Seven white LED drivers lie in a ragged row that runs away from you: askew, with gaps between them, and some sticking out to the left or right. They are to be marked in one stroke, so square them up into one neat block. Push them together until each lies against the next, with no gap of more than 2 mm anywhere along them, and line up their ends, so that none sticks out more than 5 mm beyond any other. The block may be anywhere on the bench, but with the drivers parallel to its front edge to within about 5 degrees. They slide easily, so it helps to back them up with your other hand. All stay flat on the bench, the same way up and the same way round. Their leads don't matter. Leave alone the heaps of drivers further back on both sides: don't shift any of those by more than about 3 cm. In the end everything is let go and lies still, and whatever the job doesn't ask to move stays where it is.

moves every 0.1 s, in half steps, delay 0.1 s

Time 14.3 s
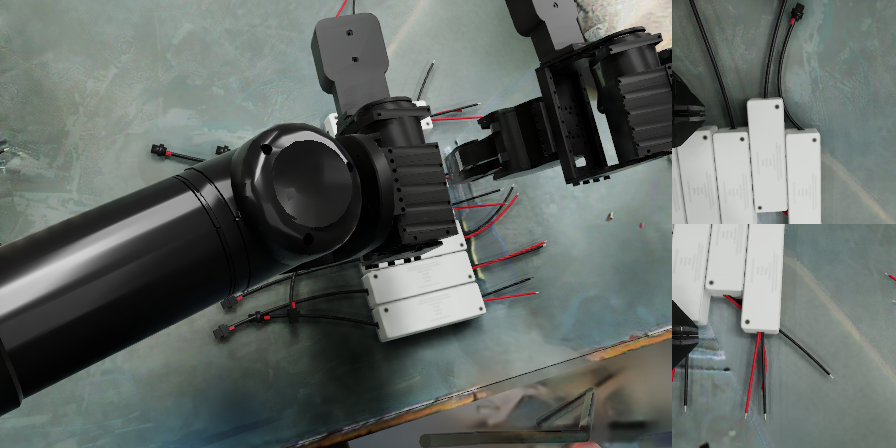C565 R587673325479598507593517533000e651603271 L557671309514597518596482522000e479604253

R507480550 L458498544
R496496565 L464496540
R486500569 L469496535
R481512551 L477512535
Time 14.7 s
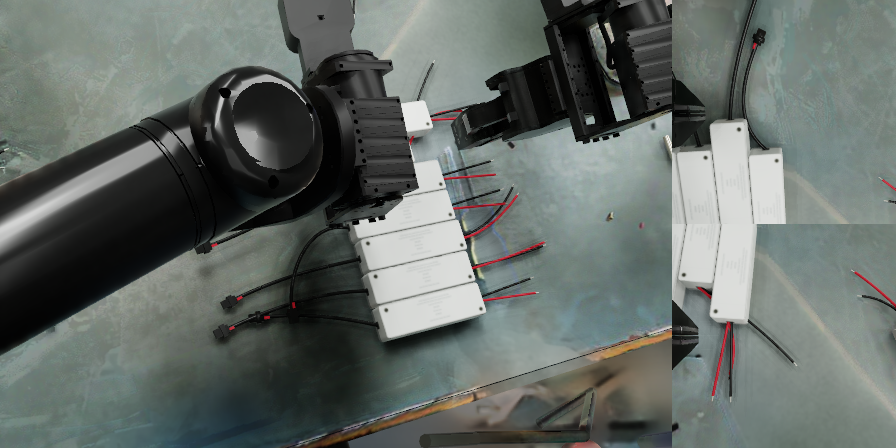C565 R587670335479598507592517535000e649600278 L550671316514597518596482522000e477600255

R479528536e472490532 L487528538
R479522508e487492517 L509520526
R483506495 L524504517
R486502492 L530496513
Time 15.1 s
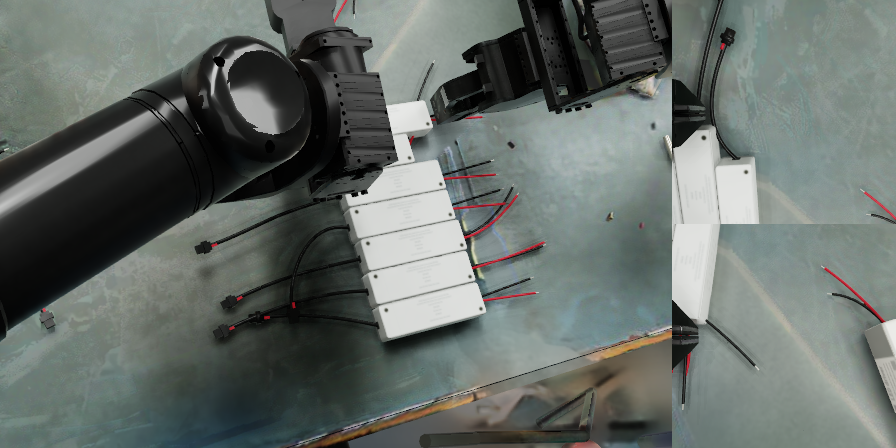C565 R584673341479597507592518534000e644599283 L550674321514597518596482523000e480599258

R484504491 L526498510
R499490496 L517500507
R508474500 L511498505
R524458509 L495484505
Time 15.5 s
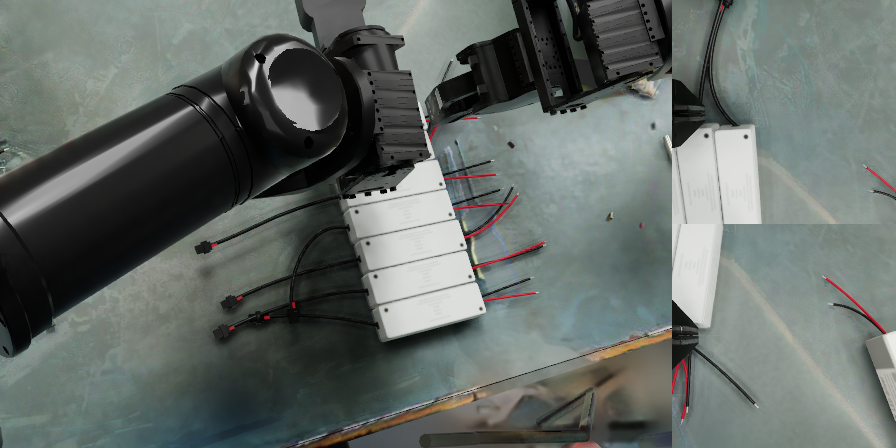C565 R582672340479597507592518535000e644599284 L555674322514597518596482522000e484599259

R530448513e532462511 L485470502e479484507
R520468510e524468509 L480466503
R509492505 L482474503
R497504495 L489482501
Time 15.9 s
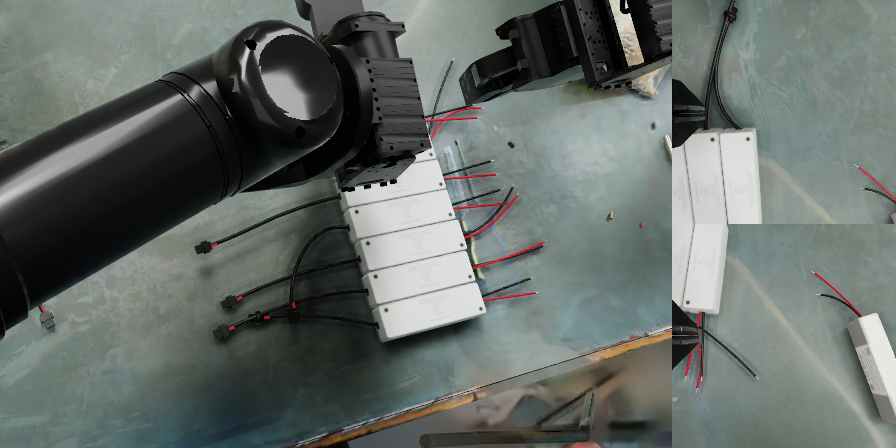C565 R587664342479597507592517534000e648594285 L553670322514597518596482522000e481597260

L489484503
L489484503
L489484503
Re507488504 L491484502
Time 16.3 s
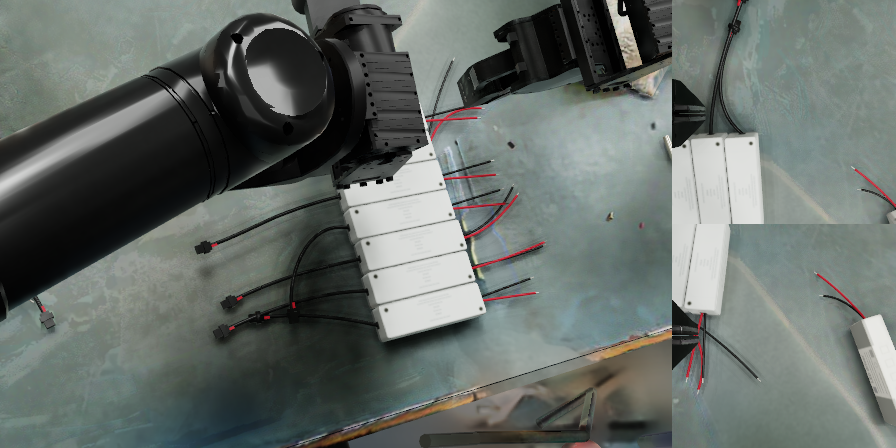C565 R587665342479597507592518535000e648594285 L551667321514597518596482522000e478596259

Re507486504 L491486504e490484507
R504500501 L495492505e493486509
L495496505
hold
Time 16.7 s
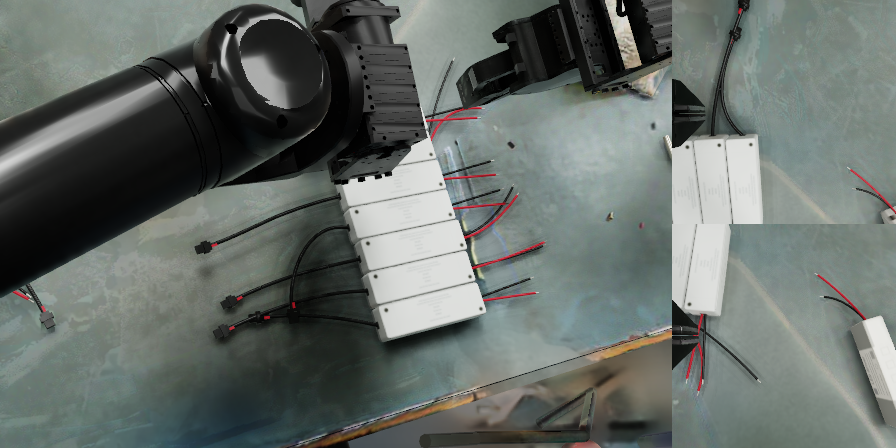C565 R587665342479597507592518535000e649592285 L550665321514597518596482522000e476594260

L497498503
L497498503
L497500503
hold
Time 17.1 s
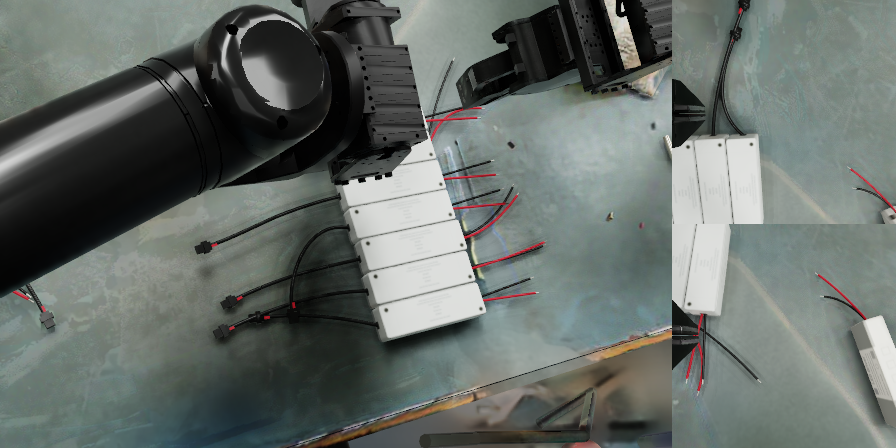C565 R587665342479597507592518535000e649592286 L550665321514597518596482522000e476594260

hold
hold
R512480501500500500540 L476482491500500500540
R524462503500500500540 L452462480499500502540
R531470509502502499540 L443468482500500500540
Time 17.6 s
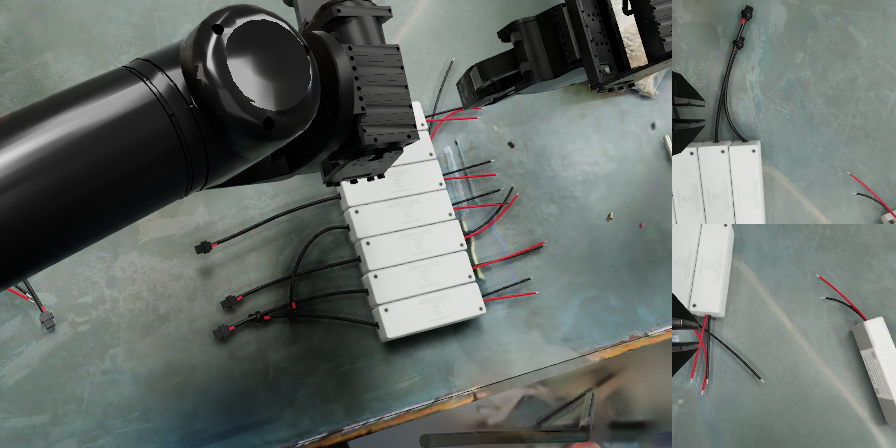C565 R588662341478597506592518535019e650591285 L546663320513598518596483523018e473594259

R524486509502502499540 L452482484501502498540
R518496503500500500540 L462494487500500500540
R522478502498500499540 L461474483500500500540
R530458502501500498539 L451456476501502498539
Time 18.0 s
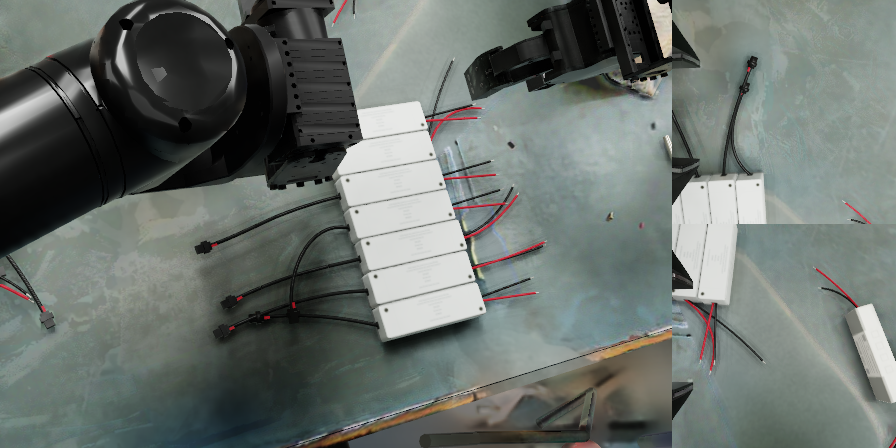C565 R592658342478597507592518534075e653588285 L536659316513598518596483523074e464592254

R521470506502500499526e520472502 L468466489502500499526
R507490504500500500513e510484503 L492488498502500501513e489486501
L505498497e498490506
hold
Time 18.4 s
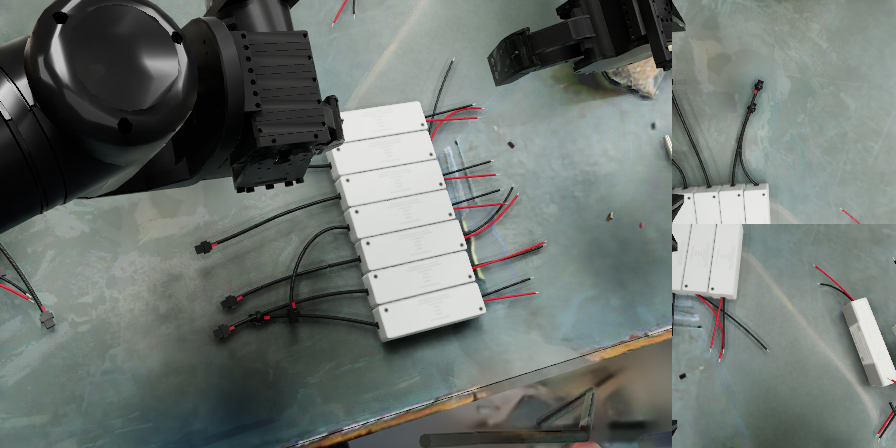C565 R595654343479597507592517534108e656584285 L531654314513597518596483523107e458589252

hold
hold
hold
hold
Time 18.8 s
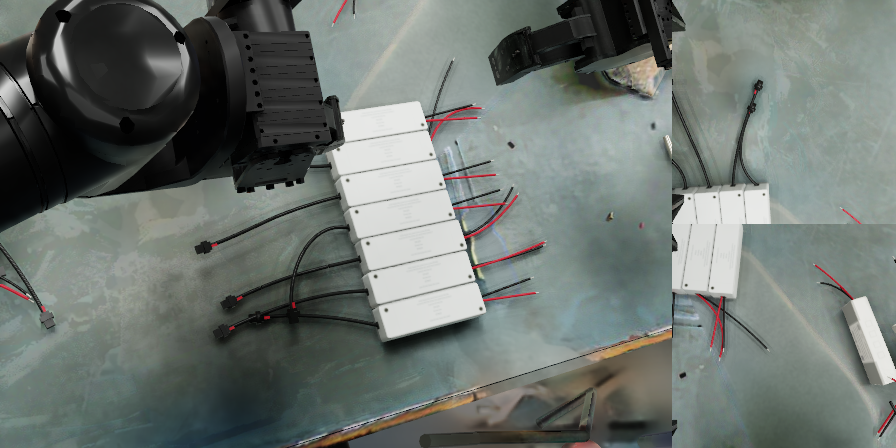C565 R596654343479598507592517534108e656584285 L531654314513597518596483522107e458589252

hold
hold
hold
hold
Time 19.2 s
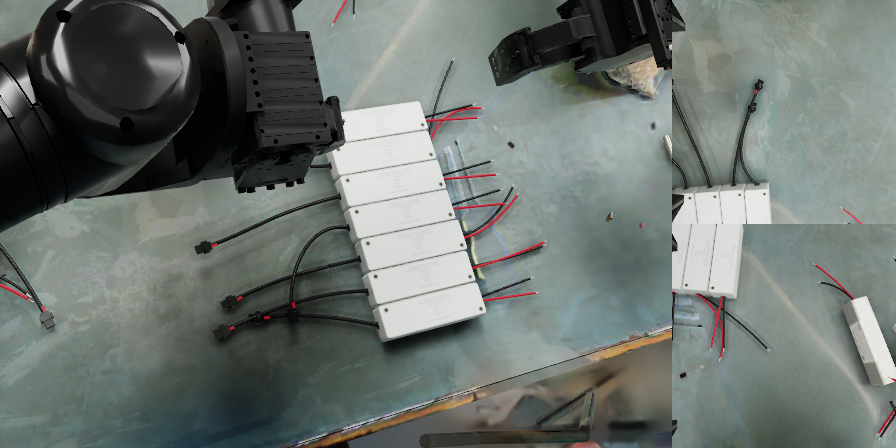C565 R596654343479598507592517534108e656584285 L531654314513597518596483522107e458589252

hold
hold
hold
hold
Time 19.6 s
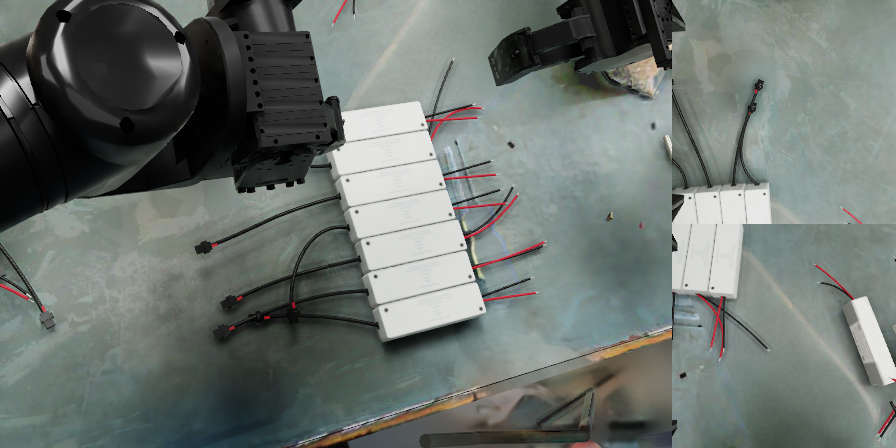C565 R596654343479598507592518534108e656584285 L531654314513597518596483522107e458589252

done
